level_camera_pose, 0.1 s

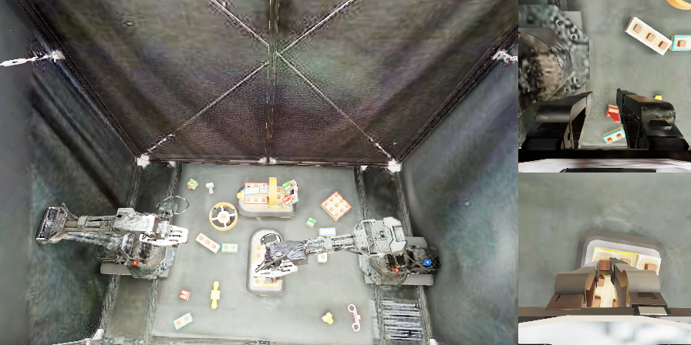R 52 1120 117, 2 96 -27, -99 -1 -13, 12. L -309 1029 226, 0 100 -1, 100 0 -4, 26. Camera 1228, 0 90 44, 100 0 0
R513780279502596473401499487012 L423757307500600499600500496026

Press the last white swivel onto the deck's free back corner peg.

R513781279503596473401499487000 L423757307500600499600500496027
